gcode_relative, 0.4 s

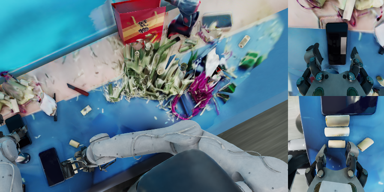R 328 269 18, 4 53 -85, 100 -8 -1, 62. L 578 475 36, 48 0 -88, 0 -100 0, 92. Camera 210 28 1276, 20 -10 -97, -46 -89 0

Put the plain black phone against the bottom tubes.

T1 G91 G1 X-1.3 Y1.0 Z1.0 A0.3 B0.0 C0.2 S62.4
T2 G91 G1 X0.0 Y0.0 Z0.0 A0.0 B0.0 C0.0 S92.8
